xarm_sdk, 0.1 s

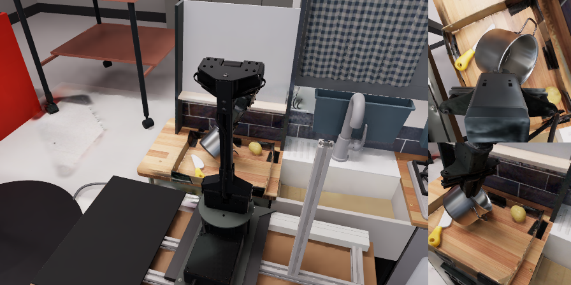R 243 68 109, 1 37 -93, 94 -31 -12, 6. Camera -472 -113 632, 76 23 -60, 29 -96 0
arm.set_servo_cartesian([243.4, 68.1, 108.8, -172.8, -20.4, 69.2])
arm.set_gripper_position(99)

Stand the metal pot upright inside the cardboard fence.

arm.set_servo_cartesian([238.0, 72.9, 109.4, -177.5, -12.0, 71.0])
arm.set_gripper_position(0)
